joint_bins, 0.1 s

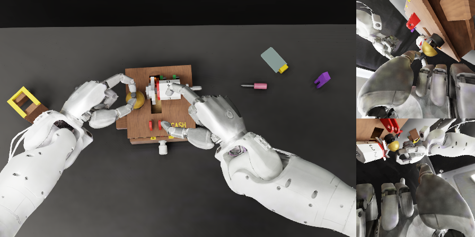R joints 56 -42 7 93 -88 -38 -7, 477 -12 186, 34 80 -49, -94 26 -23, 53, tips -55 -61 198, -51 -124 197, -23 -75 100, -5 -78 94, 15 -85 83. L joints 61 -31 6 51 -64 -11 33, 538 66 118, 4 -91 -42, 100 2 5, 11, tips -38 87 191, -38 106 191, -17 77 102, 2 78 96, 21 80 84. Camera 260 -6 1026, 23 -3 -97, -11 -99 0

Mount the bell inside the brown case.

128 128 128 128 128 128 128 149 128 128 128 128 128 128 128 128 128 128 128 128 128 128 128 128 129 128 126 128 128 129 0 128 128 128 128 128 128 128 128 128 128 128 128 128 128 128
